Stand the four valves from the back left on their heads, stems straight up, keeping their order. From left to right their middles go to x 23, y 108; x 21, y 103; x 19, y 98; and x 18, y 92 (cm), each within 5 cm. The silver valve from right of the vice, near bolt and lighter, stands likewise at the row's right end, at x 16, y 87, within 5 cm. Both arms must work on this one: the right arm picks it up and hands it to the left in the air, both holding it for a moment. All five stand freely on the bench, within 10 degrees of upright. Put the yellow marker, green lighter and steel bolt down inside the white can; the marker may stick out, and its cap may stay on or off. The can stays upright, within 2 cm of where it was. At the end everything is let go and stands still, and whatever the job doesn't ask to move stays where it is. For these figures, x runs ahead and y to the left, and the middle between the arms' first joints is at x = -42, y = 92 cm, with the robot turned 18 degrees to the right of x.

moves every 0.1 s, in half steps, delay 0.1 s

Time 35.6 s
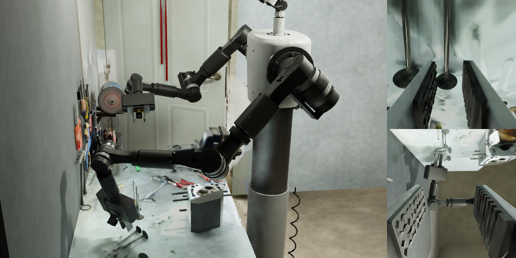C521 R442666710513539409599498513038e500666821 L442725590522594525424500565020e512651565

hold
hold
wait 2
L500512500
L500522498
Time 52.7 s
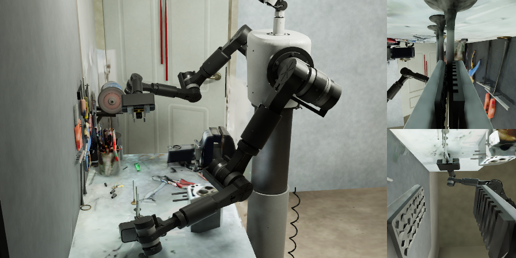C521 R442666710513539409599498513038e500666821 L450722600473523594404501472004e534679581

L500500500500500500516
L498500500500500500510
hold
hold
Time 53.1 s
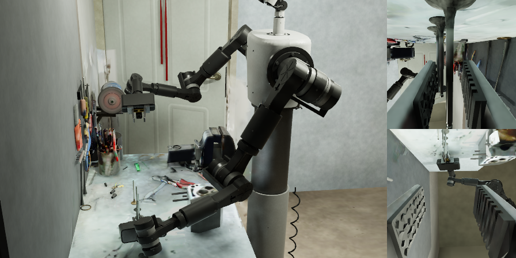C521 R442666710513539409599498513038e500666821 L450722600473523594404501472019e534679581

hold
L506484479
L512470459
L514456445
L514446443
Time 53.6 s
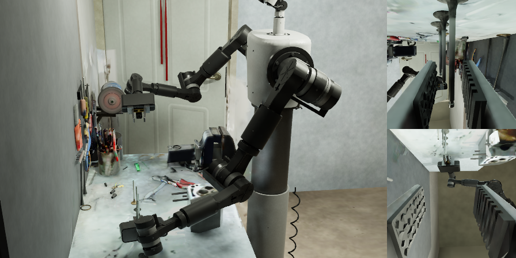C521 R442666710513539409599498513038e500666821 L452717594474523594404501473019e535679579

L508444457
L505444470
L501468486
L500492496
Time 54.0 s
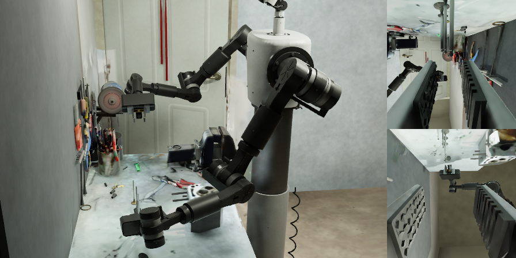C521 R442666710513539409599498513038e500666821 L453706587474524594404500473019e535678576

hold
hold
R479574528512508501500e514510518
R445738605540524504500e547530555
R461696591532520499500e540526546
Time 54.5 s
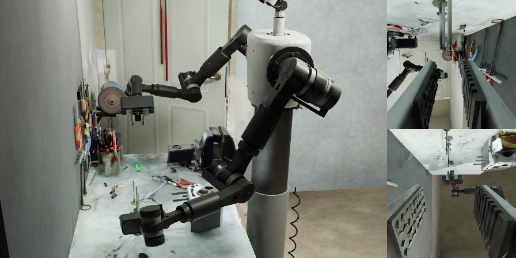C521 R436686718504550414600500505038e503668825 L453706587474524593404500473019e535678576

R483722627540518498500e547524553
R485732645548516505500e549522553
R509636591526508499500e533514533
R506528521
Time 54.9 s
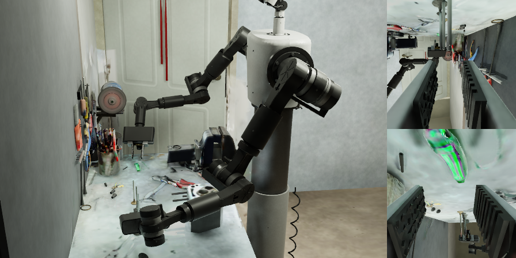C521 R435725741497571430600499495038e511672834 L453706587474524593404500473019e535678576

hold
hold
hold
R498510500500502500500
R494522499500504500500
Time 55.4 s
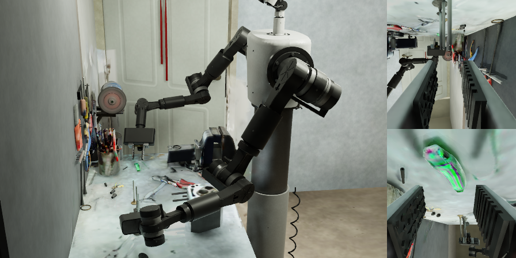C521 R434725741496571429600500495038e512673834 L453706587474524593404500473019e535678576

R494526501500504500500
R496526500500504498500
R498528500
R500526500
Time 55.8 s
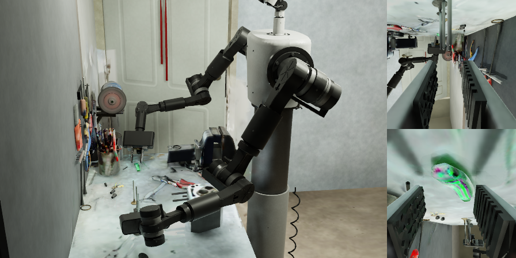C521 R433730741495570429600500492038e512674833 L453706587474524593404500473019e535678576

R500518498
R500510498
R500506500500500500462
R500502500500500500462
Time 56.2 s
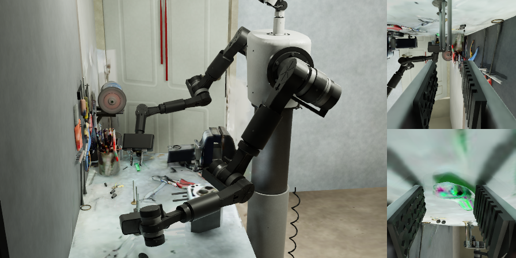C521 R432732741494570429600500491022e513675832 L453706587474524593404500473019e535678576

R502502500500500500478
R502502500500500500485
R502502500500500500485
R502502500500500500485
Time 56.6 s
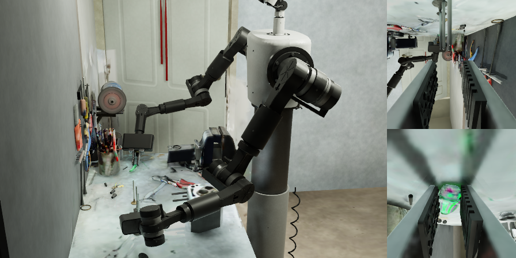C521 R432732741493570429600500491016e513674833 L453706587474524593404500473019e535678576

R513472509
R522444518
R514422518
R505408511
R500402504
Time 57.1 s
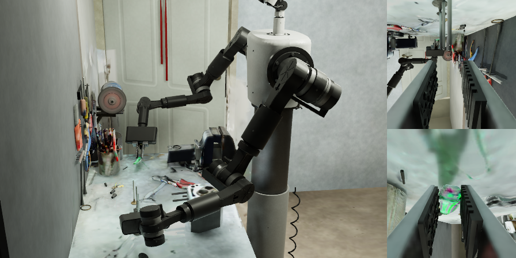C521 R436718743495570429600499492016e513672839 L453706587474524593404500473020e535678576

R498402502
R498398502
R496400502
R496406502
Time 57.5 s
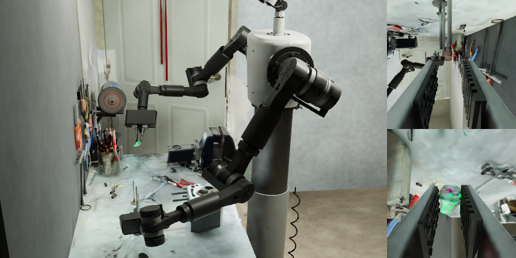C521 R437698743495570429600499492016e508665843 L453706587474524593404500473020e535678576

R496410502
R496450502503472528490
R496486502504444557490
R498498500504440563490
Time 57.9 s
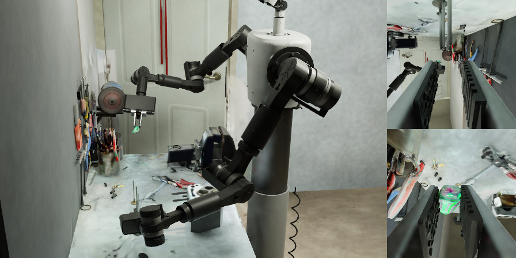C521 R436685743494570429597522514016e505660844 L453706587474524593404500473020e535678576

R500500500506440561490
R502502502506438561490
R500502500506438561490
R500500500506440561490
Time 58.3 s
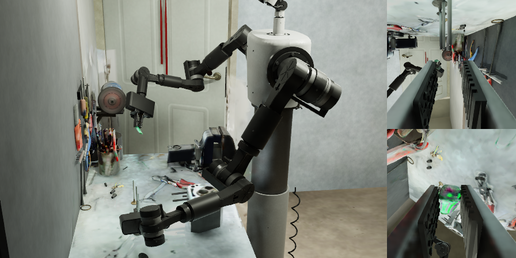C521 R436686743495571429559559555016e505659846 L453706587474524593404500473020e535678576

R500500500504440561490
R500500502504440561490
R500500502506440559490
R500502500505466533490
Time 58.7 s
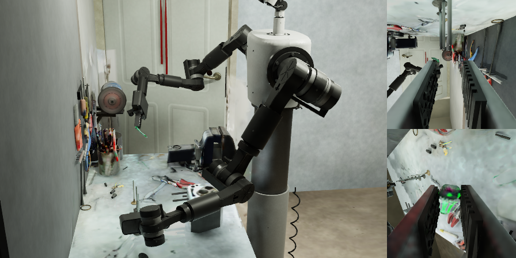C521 R436686743494571429494570571016e505658846 L453706587474524593404500473020e535678576

R500500500499494506490
hold
hold
hold
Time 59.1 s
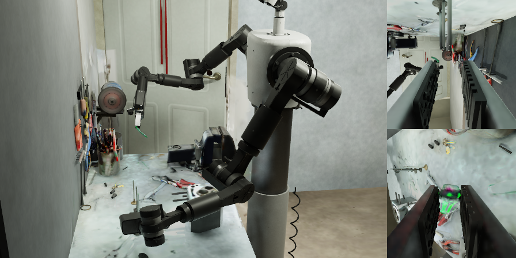C521 R436685743494570429491570571016e503656846 L453706587474524593404500473020e535678576

hold
R492500499504498504490e494492499
R474500503511490515490e478474498
R447498511519480530490e462448498
R422494520528474543490e452426499
R408488535537470550490e450410501
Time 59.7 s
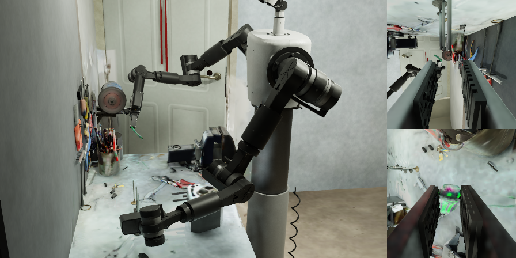C521 R426686746488577438468556576016e498648847 L453706587474524593404500473020e535678576

R396476552543468553490e450398501
R393466564543468551490e458396502
R401460568540472544490e468404503
R419460562535480534490e478422504
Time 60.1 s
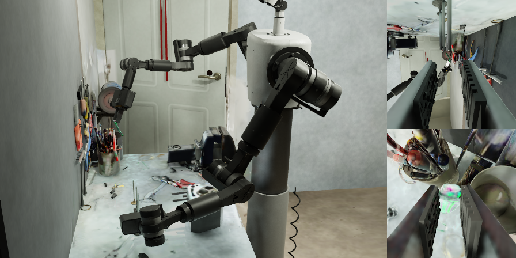C521 R405682758470586458436514575016e490630847 L453706587474524593404500473020e535678576

R452470541522488520490e488452501
R480484516507496507490e496478502
R496496504
hold
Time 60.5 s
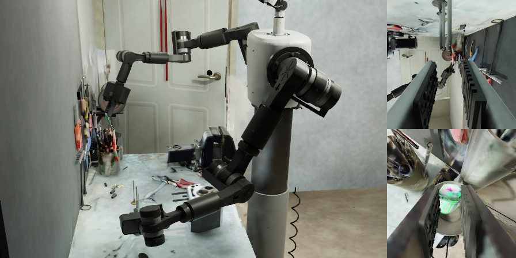C521 R398678764464587465431500573016e488622847 L453706587474524593404500473020e535678576

hold
hold
R498540498e502520496
R495628493e510562485
R504696496e518592478
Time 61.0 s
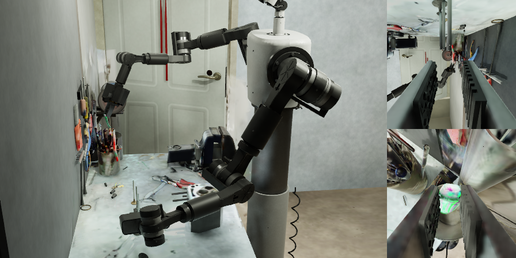C521 R396688763462586465431500573015e489627846 L453706587474524593404500473020e535678576

R518670500e520578482
R518586500e511538493
R508522499
hold
